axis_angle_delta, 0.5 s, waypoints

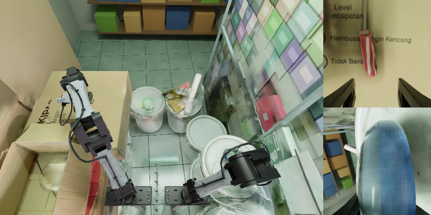R 188 -425 91, 72 -12 -68, -67 13 -73, 37. L 377 369 284, 5 23 -97, 100 2 6, 52. Camera -94 1 1041, 54 -2 -84, -1 -100 2

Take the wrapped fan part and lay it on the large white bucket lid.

right position: 0.2 -0.9 -0.4; rotation: -0.02 -0.98 0.18 2.5; gripper: 2.7
left position: -1.0 1.0 -3.5; rotation: 0.36 0.88 0.29 5.1; gripper: 5.2
